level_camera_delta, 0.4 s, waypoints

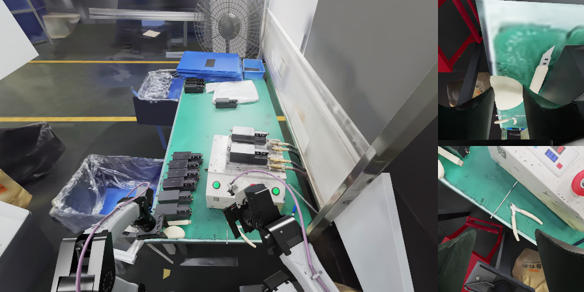R 63 665 285, -38 72 58, 83 0 56, 86. L -242 831 297, 9 100 0, -5 1 100, 40. Camera 863, -1 73 69, 100 2 0

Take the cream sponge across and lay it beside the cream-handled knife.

R500500500500500500501 L500517499499500500460
